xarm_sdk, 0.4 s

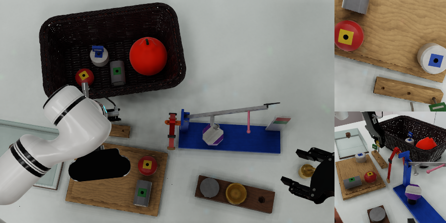R 249 -188 172, 39 66 -64, 86 -52 0, 51. L 367 180 81, 27 3 -96, -12 99 0, 24. Camera 93 41 1025, 29 0 -96, 1 -100 0
right.set_servo_cartesian([249.0, -187.9, 172.0, -179.7, -49.9, 58.7])
right.set_gripper_position(695)
left.set_servo_cartesian([367.0, 180.0, 80.5, -180.0, 15.9, -173.1])
left.set_gripper_position(323)

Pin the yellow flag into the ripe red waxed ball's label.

right.set_servo_cartesian([248.8, -187.9, 171.8, -179.8, -49.9, 58.8])
right.set_gripper_position(707)
left.set_servo_cartesian([382.0, 187.4, 141.6, -180.2, 16.9, -170.8])
left.set_gripper_position(0)
